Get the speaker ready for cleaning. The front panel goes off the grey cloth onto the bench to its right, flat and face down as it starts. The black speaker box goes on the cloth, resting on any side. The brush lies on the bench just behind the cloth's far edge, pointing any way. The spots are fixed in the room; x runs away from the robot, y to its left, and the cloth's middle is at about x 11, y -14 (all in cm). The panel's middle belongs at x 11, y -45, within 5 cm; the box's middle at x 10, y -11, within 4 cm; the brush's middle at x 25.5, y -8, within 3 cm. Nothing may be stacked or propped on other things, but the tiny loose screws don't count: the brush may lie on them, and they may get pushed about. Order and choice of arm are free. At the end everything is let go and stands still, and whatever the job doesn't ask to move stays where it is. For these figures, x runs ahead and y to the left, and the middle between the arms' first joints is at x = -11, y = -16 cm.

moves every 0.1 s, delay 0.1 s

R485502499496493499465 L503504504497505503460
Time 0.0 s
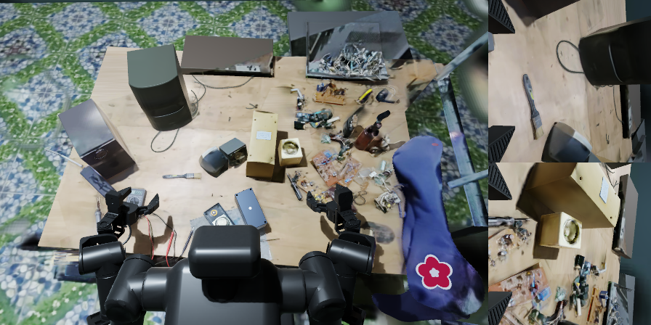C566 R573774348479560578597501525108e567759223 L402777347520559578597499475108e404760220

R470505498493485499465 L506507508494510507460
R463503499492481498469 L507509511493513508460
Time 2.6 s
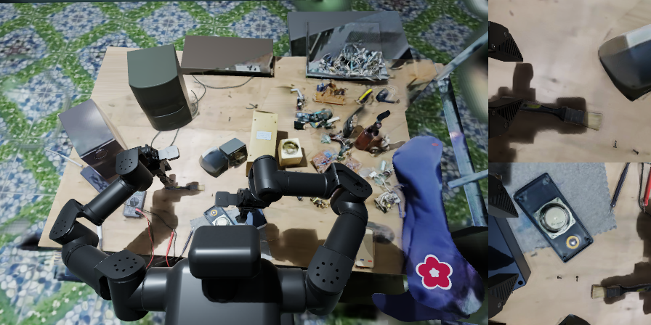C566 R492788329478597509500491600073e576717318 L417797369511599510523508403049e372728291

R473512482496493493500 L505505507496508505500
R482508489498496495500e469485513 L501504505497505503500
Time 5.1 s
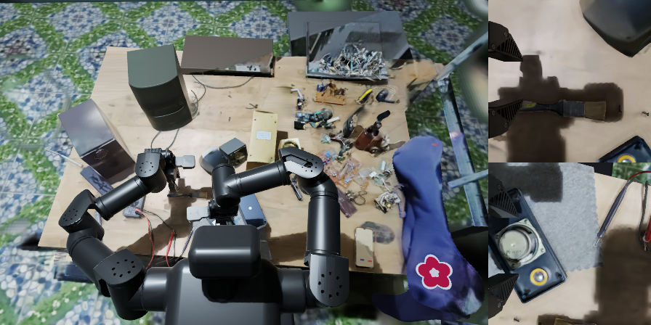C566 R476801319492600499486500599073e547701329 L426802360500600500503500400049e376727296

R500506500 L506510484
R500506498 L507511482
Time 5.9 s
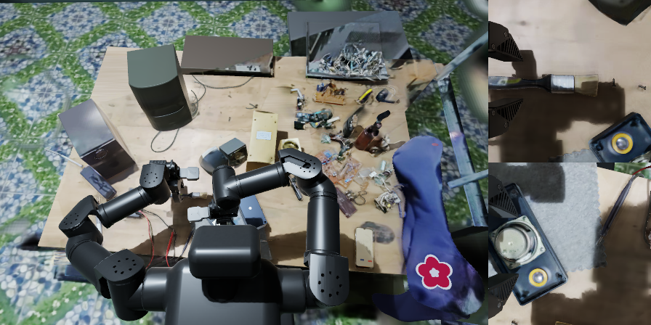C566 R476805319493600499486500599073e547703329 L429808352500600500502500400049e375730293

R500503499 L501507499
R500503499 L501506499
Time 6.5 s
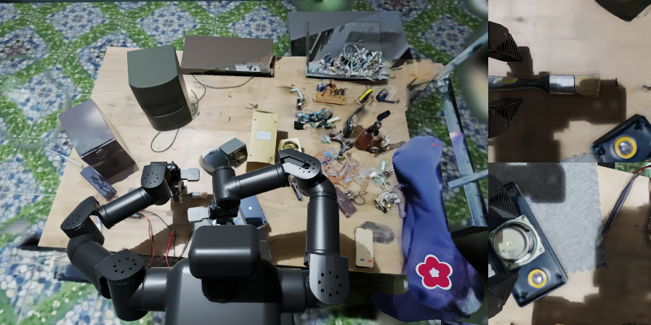C566 R476806319493600499486500599073e547704328 L429811352500600500502500400049e376731292

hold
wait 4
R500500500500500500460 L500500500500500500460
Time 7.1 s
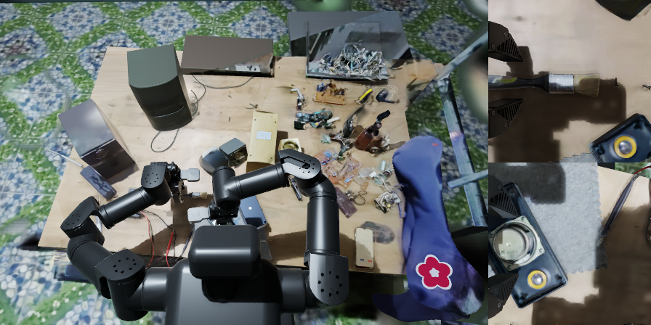C566 R476806319493600499485500599073e547704328 L429811352500600500502500400049e376731292

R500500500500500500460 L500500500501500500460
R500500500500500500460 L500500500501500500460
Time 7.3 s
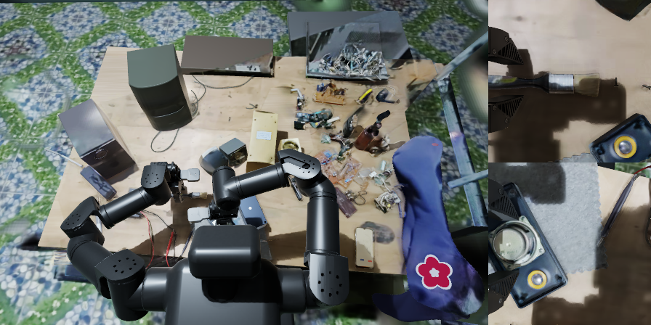C566 R476806319493600499485500599057e547704328 L429811352500600500502500400031e376731292

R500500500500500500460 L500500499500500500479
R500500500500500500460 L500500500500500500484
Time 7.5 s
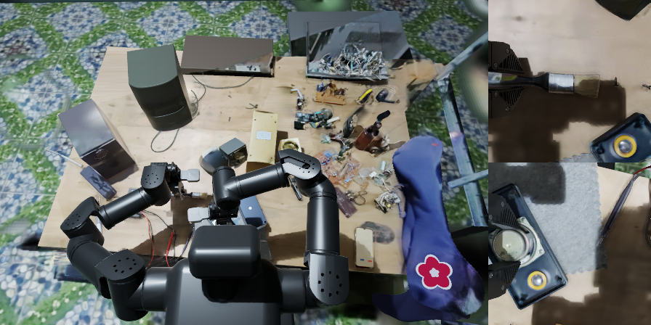C566 R476806319493600499485500599043e547704328 L429811352501600500502500400017e375731292

R500500500500500500460 L500500500500500500484
R500500500500500500460 L500500500500500500483
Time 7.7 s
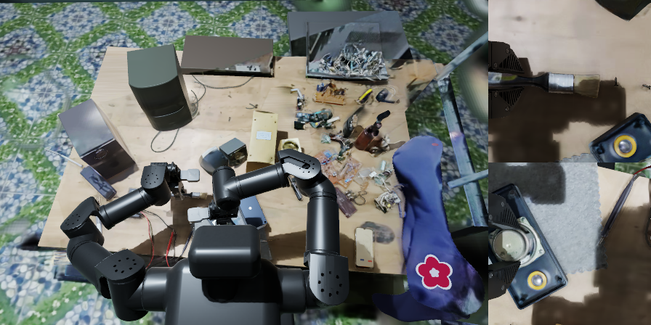C566 R476806319493600499485500599043e547704328 L429811352501600500502500400017e375731292

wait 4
R501485500 L500494500
R501470500 L501488500
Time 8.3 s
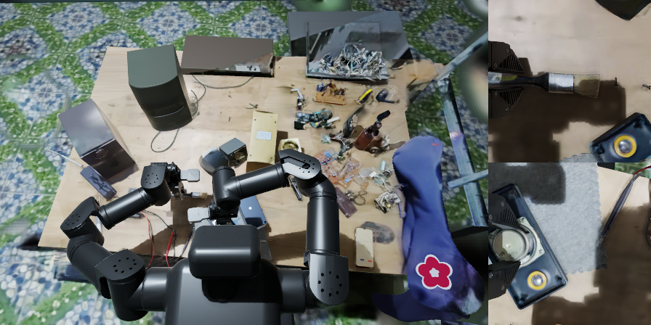C566 R476806319493600499485500599043e547704328 L429811352501600500502500400017e375731292

R500467504 L501486501
R507468505501501500490 L504488500
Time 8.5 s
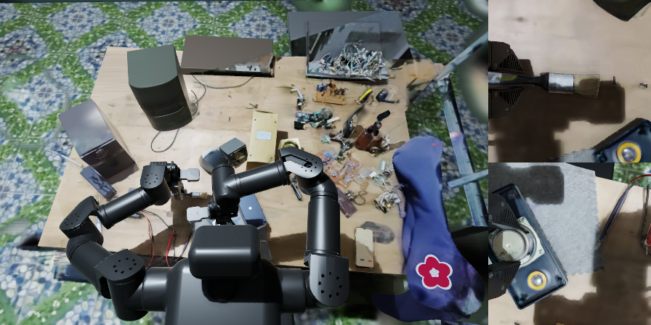C566 R476799318493600498485501599043e547700329 L429809351501600500502500400017e375731292

R516468502501502500490 L507490498
R518465502 L510490498
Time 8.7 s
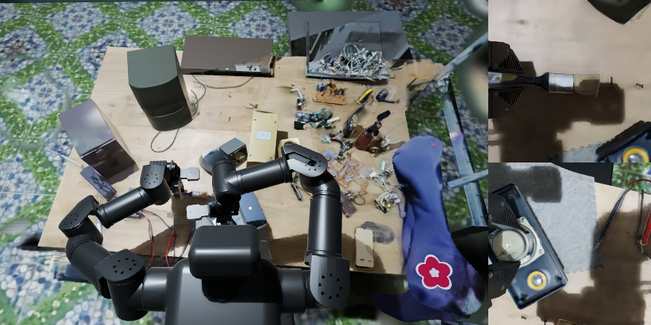C566 R478794317493600498486501599043e549696329 L430807351500600500502500400017e375730293

R512477502501501500490e513474499 L508493499
R519486502501505500490e519478498 L508495499
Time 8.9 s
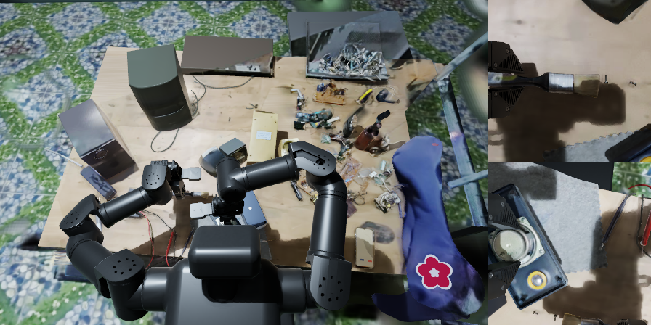C566 R481788317493600498487501599043e553692329 L432805351500600500502500400017e375730294

R532490501501509500490 L510496498
R539491500501511500490 L513495497
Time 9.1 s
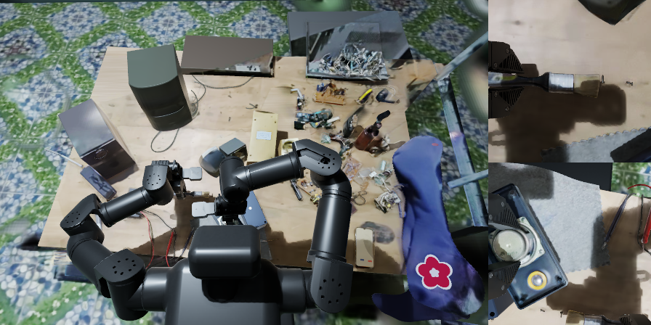C566 R485785317493600499491501600043e557688328 L433804350500600500502500400017e376730294

R525493500501507500490 L509497498
R526497498500506500490 L509498498
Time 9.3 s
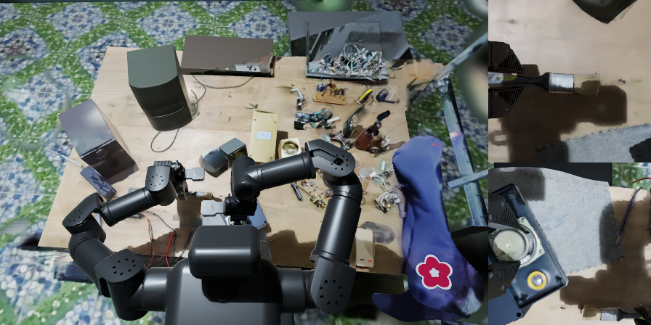C566 R492784316493600500498500600043e564687327 L435804350500600500502500400017e377730295

R531498498500509500490 L510498498
R539499497500511500490 L512497497e505496509
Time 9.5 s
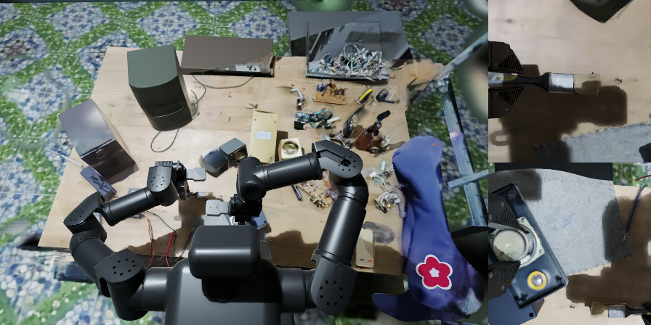C566 R497784316493600500503500600043e569686325 L437804349500600500502500400017e378730296

R526499498500507500490 L508497498e503495508
R527499497500507500490 L508497499
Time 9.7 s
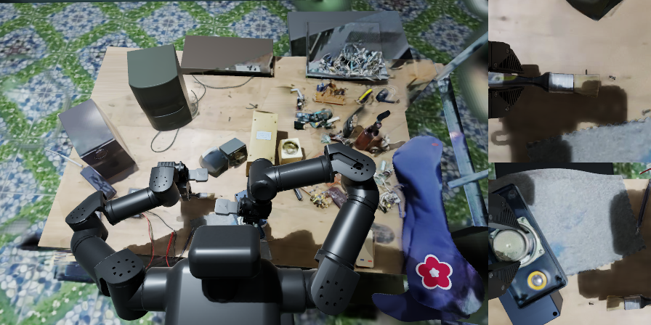C566 R504784315493600500510500600043e576686323 L439803349501600500502500400017e379730297

R532498498500509500490 L510499498
R539499497500510500490 L512499497
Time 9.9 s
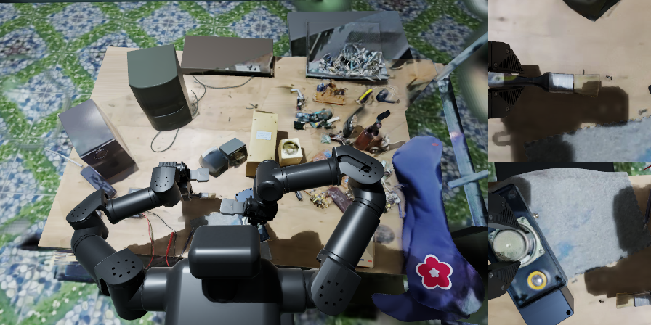C566 R509784314493600501515500599043e582686320 L440803348500600500502500400017e379730298

R526499498500507500490 L508498498
R526499497500507500490 L508498498
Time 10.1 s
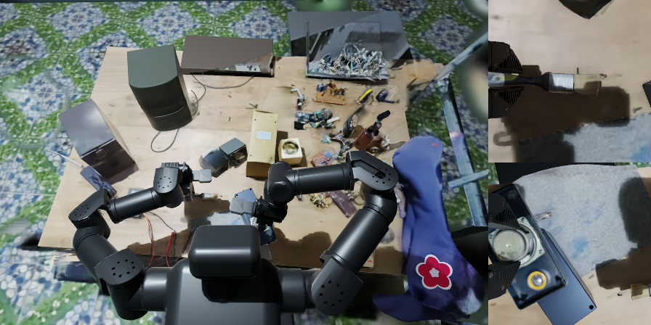C566 R516784313493600501521501598043e589687316 L442803348500600500502500400017e380730299

R532499497501509500490 L509499498
R539499496500511500490 L511499497
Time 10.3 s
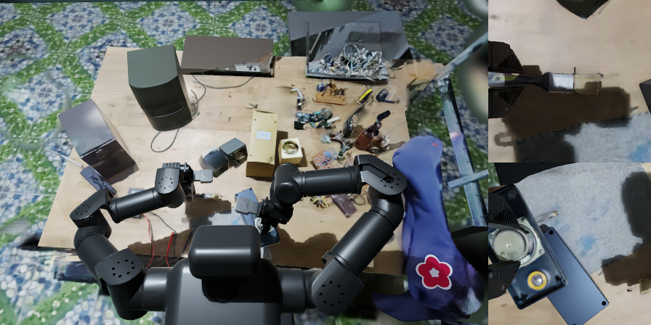C566 R521783313493600501526500597043e594687312 L443803347500600500502500400017e381730300

R525499497500506500490 L507499499
R524499498500506500490 L507499499
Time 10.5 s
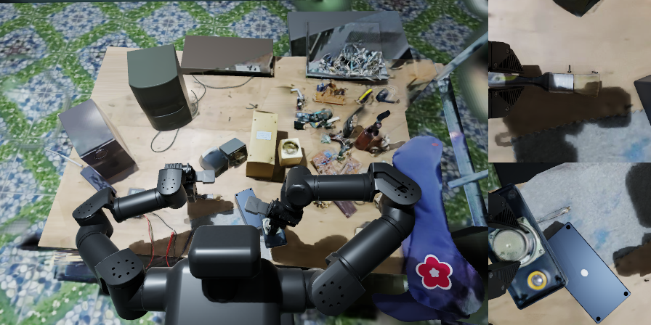C566 R527783312493600502532501595043e601688306 L445803347501600500502500400017e382731301

R531499497500508500490 L509500498
R534499497500510500490 L510500497
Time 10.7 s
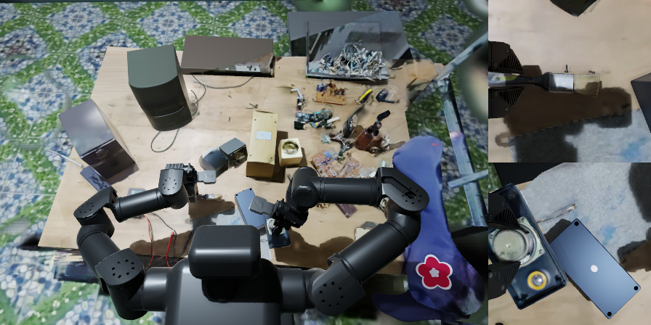C566 R532783311493600502536501593043e605689301 L446803347501600500502500400017e383731301

R534500497501510500490 L510500497
R536501496501510500490 L511501498
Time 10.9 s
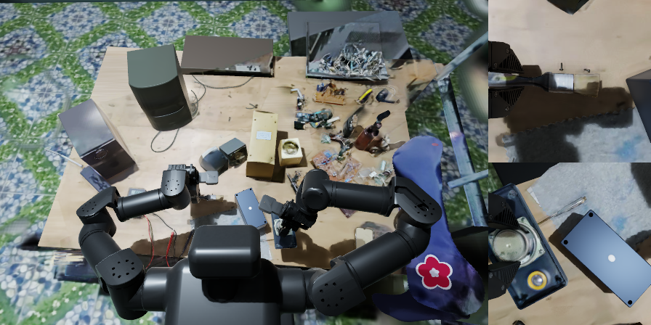C566 R539784310493600503542500591043e610690293 L448803346500600500502500400017e384731302

R529501496500508500490 L509501498
R527506497500508500490 L508502498
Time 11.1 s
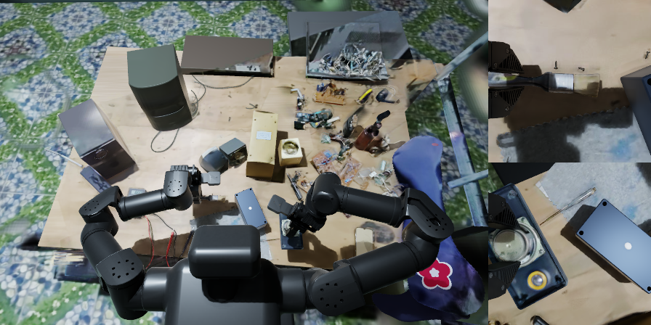C566 R546784309494600503548500588043e615691285 L451804345501600500501500400017e386732303

R530511498500509500490 L509502498
R522509496500507500490 L507502499
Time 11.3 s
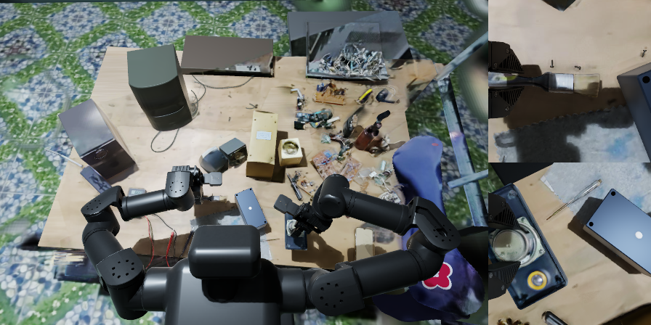C566 R551785309494600504552500585043e617693279 L452804345501600500502500400017e387732303

R517514495500503500490 L505503499
R517521496 L506505499
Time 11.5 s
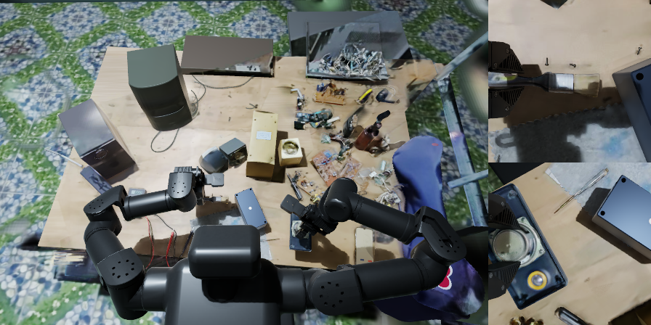C566 R555788309494600505556500583043e619694273 L453805345501600500501500400017e388733304

R512515495 L505504498
R505515495 L503505499
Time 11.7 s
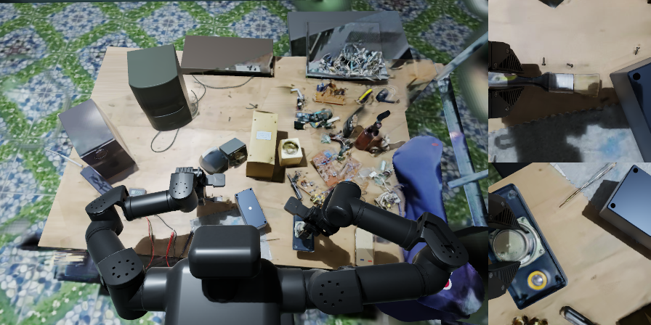C566 R559792308494600505556499583043e620695270 L455805344501600500501500400017e389734304

R504519498 L502506500
R504517495 L503505499
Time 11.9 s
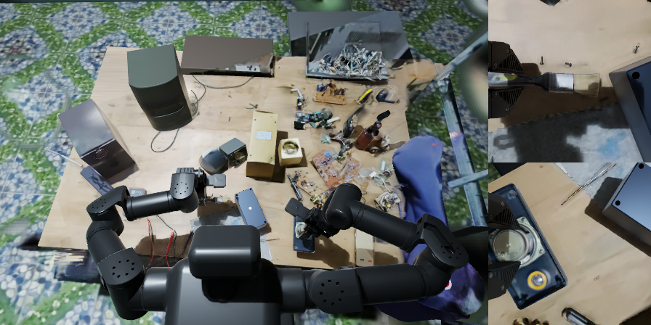C566 R559795309494600505556499583043e620696269 L455806344501600500501500400017e389734304

R502514496 L502504500
R501512499 L501505501
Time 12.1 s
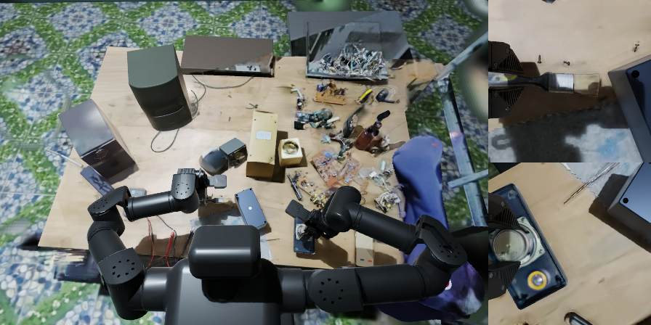C566 R560798308494600505556500583043e620696268 L456807344501600500501500400017e390735304

R501512498 L500505500
R500509498 L500503500
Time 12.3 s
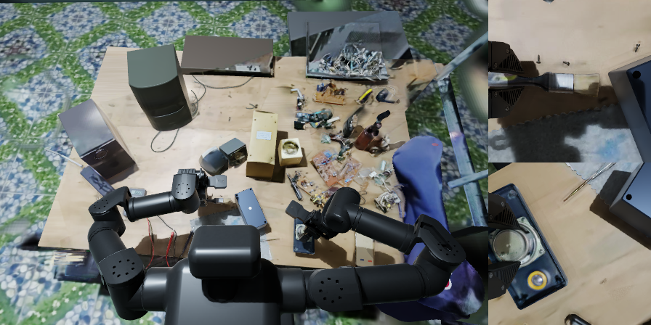C566 R560800308494600505556500583043e620697269 L456808344500600500502500400017e390735304

R500507498 L501502500
R500506500 L501502501
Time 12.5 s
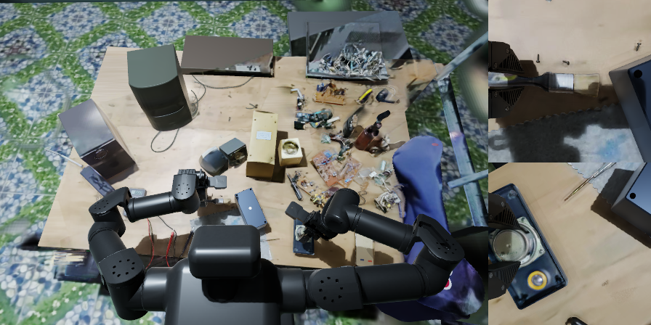C566 R560802307494600504556500583043e620697269 L456809344500600500502500400017e390736304

R500507500 L501503500
R499507499 L500503500
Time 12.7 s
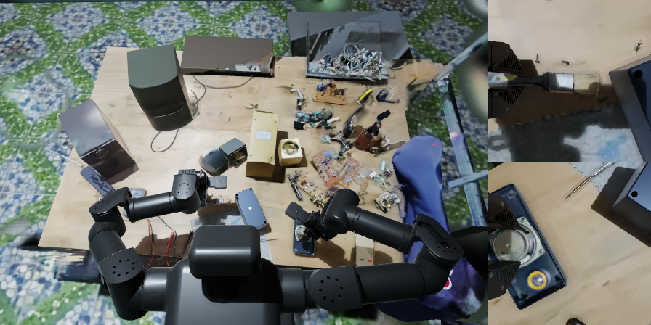C566 R560803308494600504556500583043e620697269 L456810344500600500502500400017e390736304

R500506499 L500503500
R500504499
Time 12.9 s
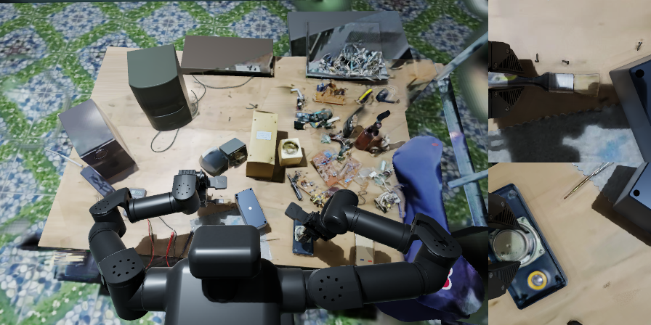C566 R560805307494600504556500583043e620698270 L456810344500600500502500400017e390736303

hold
hold
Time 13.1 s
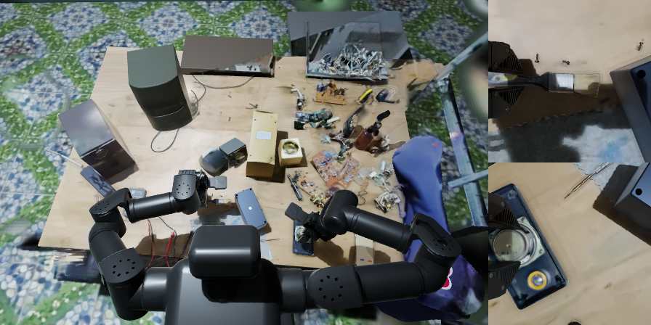C566 R560805307494600504556500583043e620698270 L456811344500600500502500400017e390737303

hold
hold
R500499501500500500540 L501499500500501501532
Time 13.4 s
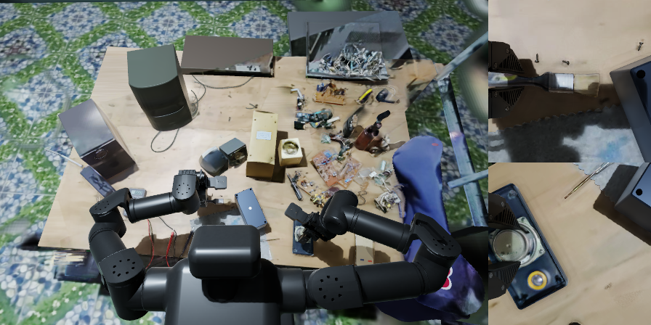C566 R560806307494600504556500583043e620698270 L456811344500600500502500400017e390737303

R500499500500500500540 L500499500500501501532
R496481502499505499540 L499485501500500500528
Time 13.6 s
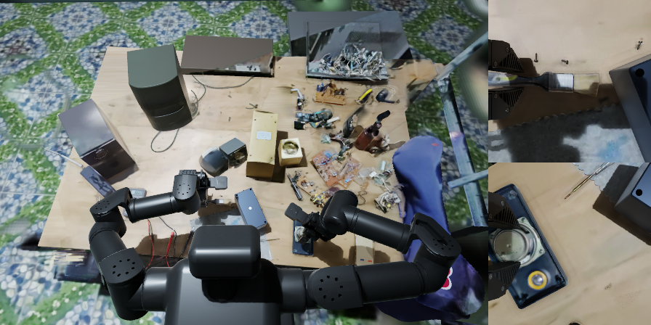C566 R560806307494600504556500583053e620698270 L456810344500600500501500400028e391736304

R492463504499510499540 L498472501500499500512
R482468516501509499531 L494467503
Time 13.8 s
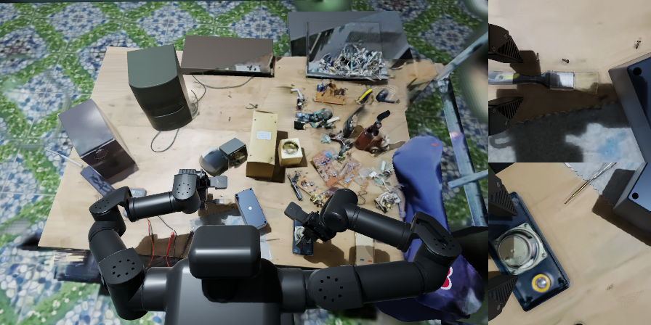C566 R559801306495600502561502580082e619697272 L456807344500600499501499400046e390735305

R474481519501508499521 L490471503
R468487517500508499510 L487473503
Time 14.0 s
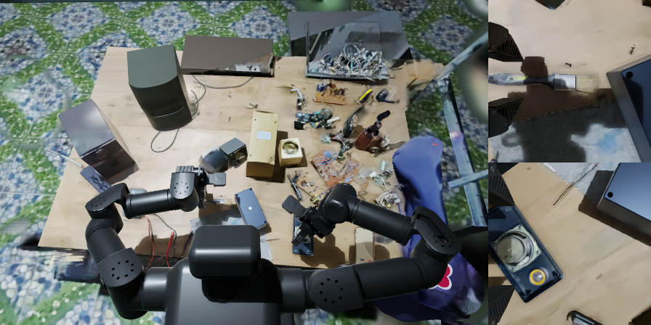C566 R555795309496600503566501575101e618696276 L455801344500600500501500400048e389731306

R479492512500506500500 L491481502
R478497511500505500500 L487485503
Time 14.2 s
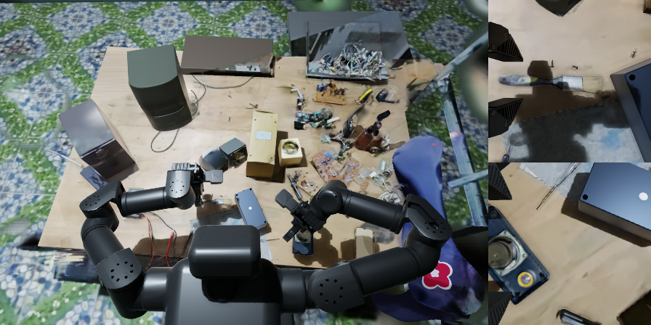C566 R549793312496600503570501571108e615695284 L452796345500600500501500400048e386728306

R472500513499507499500 L481484502
R466501514499508499500 L477481505e480479493
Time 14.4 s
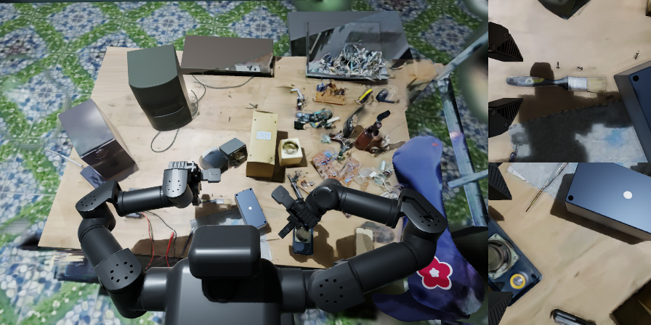C566 R544792315496600503573501568108e613695289 L449794345500600500501500400048e384726305

R477502510499506499500e485508523 L484486503e486482496
R477502509499505499500e484510520 L481488506
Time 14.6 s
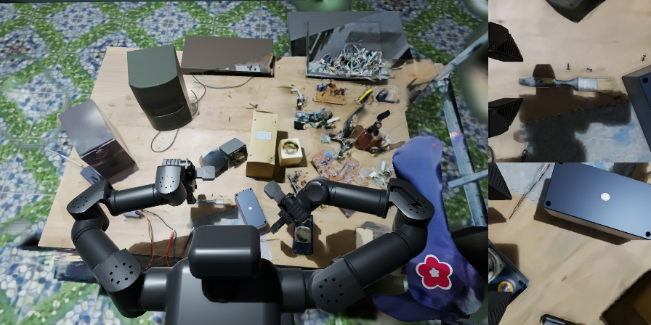C566 R538792318497600503577500564108e609695296 L445790346500600500502500400048e381722304

R471502511499507500500 L477490503
R465502513499508500500 L472488505
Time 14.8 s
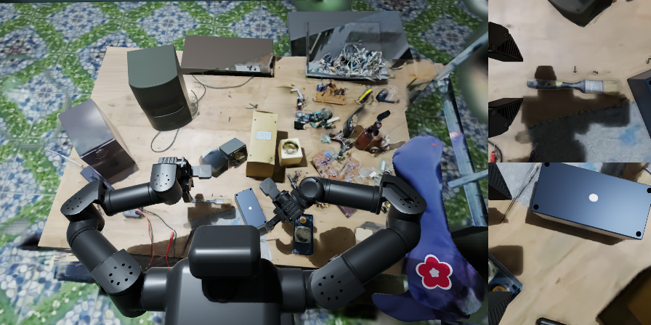C566 R534793320498600502580500560108e606697300 L442789347500600500501500400048e378720302

R476501510499506499500 L482491503
R476501510500505499500 L482492503
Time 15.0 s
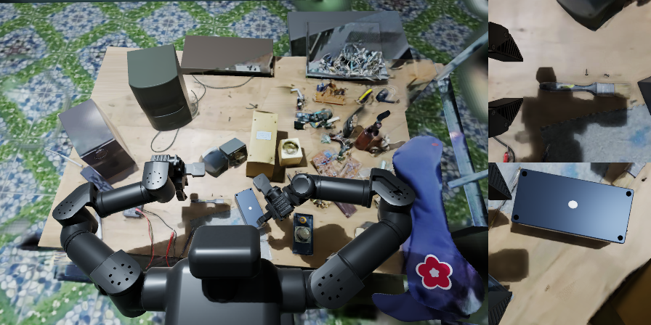C566 R529793322498600502583501556108e602698304 L437787347500600500501500400048e375719300

R471501513500507500500 L478491503e486486488
R468501512499507500500 L474491505e485484487
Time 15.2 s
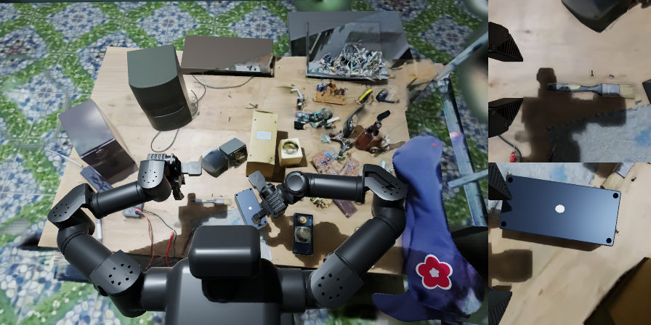C566 R523793324499600501586500552108e597698309 L433785348500600500501500400048e372717298

R477501509499506499500 L481492505
R482501508500505500500 L485495503
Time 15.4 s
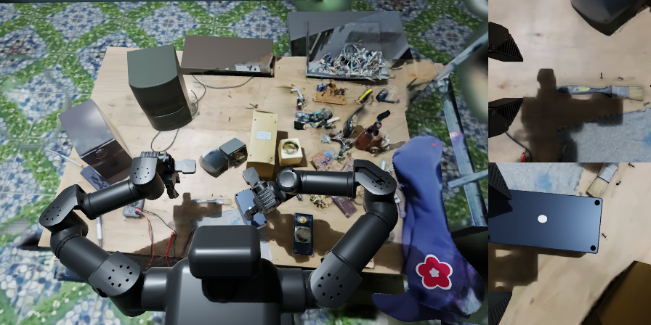C566 R517793327499600501588500547108e592699313 L429784349500600500501500400048e370714296

R484501507500504500500e487508508 L486495502
R485501506499503500500 L486495503
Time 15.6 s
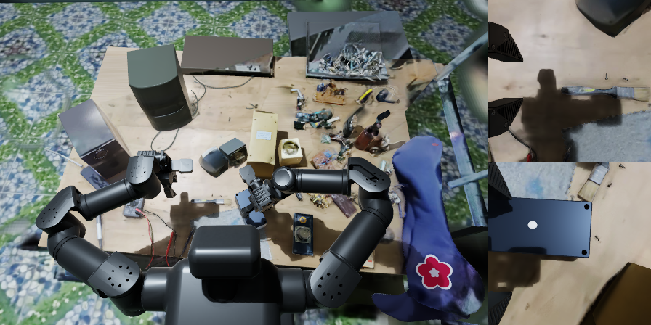C566 R514793329500600501590500544108e589700315 L426783349500600500501500400048e369713294

R486501504499503500500 L489496502
R490500505 L492497501
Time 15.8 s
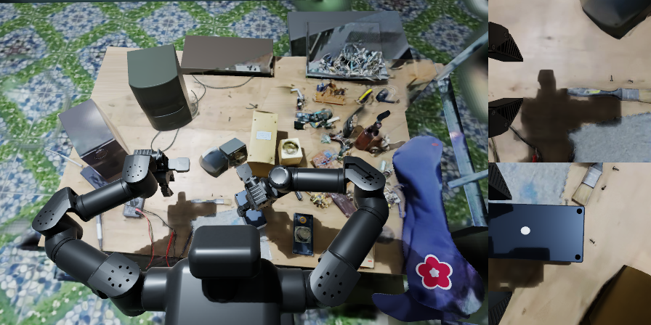C566 R511794330500600500591500542108e587701317 L424782350500600500501500400048e367712293

R492500504500502500500 L493497501
R493500503 L494497501
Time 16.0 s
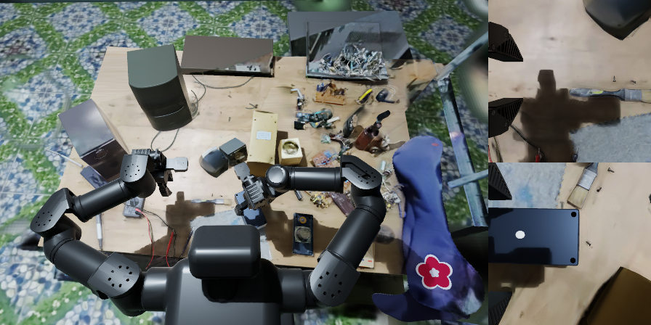C566 R509794330500600500591500541108e585701318 L422782350500600500501500400048e367712292

R494500502 L494497501e497492498
R494500503500502500500 L494497501e497491498
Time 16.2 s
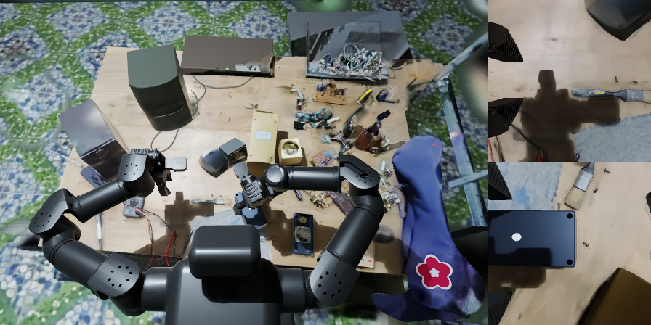C566 R508794331500600500592500540108e584702318 L422781350500600500501500400048e366711292

R494500503 L493497502
R495500502 L495499501
